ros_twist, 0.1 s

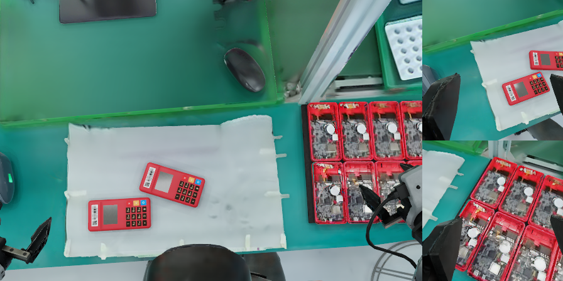R 190 -320 149, 71 31 -64, 39 -92 -1, 79. L 160 285 238, 74 -29 -61, -34 -94 5, 80. Camera 98 -5 939, 22 -1 -97, -7 -100 0

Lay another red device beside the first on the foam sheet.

right_twist: {linear: {x: 0.004, y: 0.000, z: 0.005}, angular: {x: 0.00, y: 0.00, z: 0.00}}
right_gripper: {position: 0.080}
left_twist: {linear: {x: 0.000, y: 0.000, z: 0.000}, angular: {x: 0.00, y: 0.00, z: 0.00}}
left_gripper: {position: 0.080}
